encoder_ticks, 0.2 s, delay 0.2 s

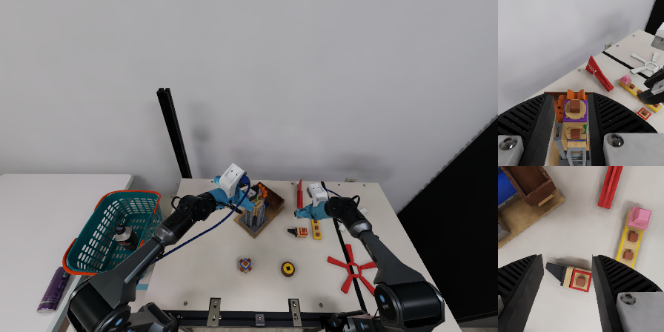R joints 6 83 -62 9 46 -8, 357 -212 133, 45 18 -88, 20 -98 -9, 47. L joints -33 79 -72 -22 24 26, 362 15 300, 67 -60 -43, -67 -74 -1, 29. Camera -87 36 853, 70 -2 -71, 1 -100 3
2114,2987,1345,2155,2571,1957,47,1670,2948,1234,1802,2326,2338,29

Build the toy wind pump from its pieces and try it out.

2065,3059,1336,2088,2588,2037,48,1673,2950,1235,1801,2345,2341,29
